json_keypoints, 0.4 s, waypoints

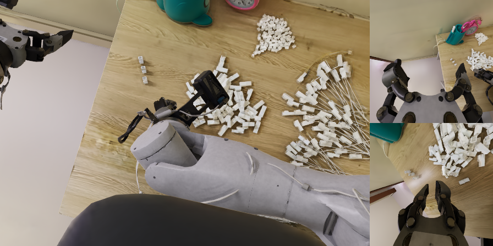R 379 84 73, 51 10 -85, -54 -74 -41, 16. L 435 336 273, 80 -10 -59, -14 -99 -2, 121. Camera 188 11 1041, 17 4 -98, 25 -97 0
{"right": {"points": [318.0, 71.3, 175.9, 388.7, 97.1, 80.7, 369.4, 70.5, 66.0]}, "left": {"points": [339.3, 347.8, 343.4, 425.5, 266.2, 270.9, 445.3, 405.4, 274.3]}}

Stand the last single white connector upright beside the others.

{"right": {"points": [326.3, 30.5, 182.5, 377.2, 55.9, 75.3, 347.4, 40.0, 63.4]}, "left": {"points": [339.2, 347.8, 343.4, 425.4, 266.2, 270.9, 445.4, 405.3, 274.3]}}
